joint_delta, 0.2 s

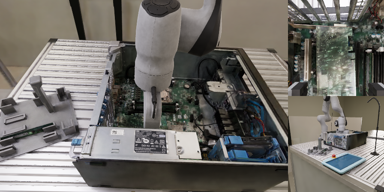R joints 21 17 -6 -146 10 168 119, 452 105 86, 7 3 -100, -93 -37 -8, 78. Camera 750 189 478, -65 -22 -73, -38 93 5

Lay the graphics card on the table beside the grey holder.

R508514493511492497508501
